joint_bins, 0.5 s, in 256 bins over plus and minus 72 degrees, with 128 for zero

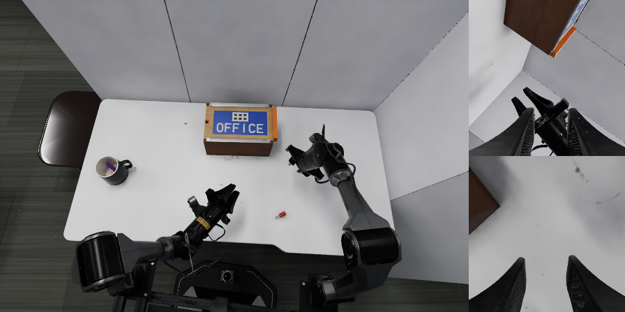R joints 11 106 -75 9 54 42, 380 -209 133, 17 19 -97, -58 -77 -25, 32. L joints -64 97 -27 -34 -59 -108, 263 1 182, 80 -56 -19, 45 36 82, 26. Camera 52 -18 996, 37 3 -93, 7 -100 0

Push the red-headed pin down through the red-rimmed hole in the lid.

114 132 153 151 138 128 85 128 128 128 128 128 128 70
